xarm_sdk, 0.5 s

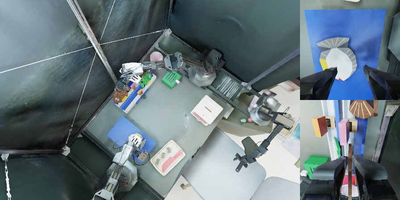R 329 -95 174, -11 -14 -98, 99 0 -12, 7. L 65 256 132, 1 -9 -100, -1 100 -9, 51. Camera -40 195 1511, 14 -17 -97, -78 -62 -1
right.set_servo_cartesian([329.2, -95.2, 174.5, -173.3, 8.0, 91.2])
right.set_gripper_position(94)
left.set_servo_cartesian([65.2, 256.4, 132.5, -175.0, 0.3, -179.2])
left.set_gripper_position(717)

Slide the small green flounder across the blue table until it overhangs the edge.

right.set_servo_cartesian([329.1, -93.6, 166.9, -174.2, 7.1, 90.3])
right.set_gripper_position(0)
left.set_servo_cartesian([65.3, 256.4, 132.4, -174.9, 0.3, -179.2])
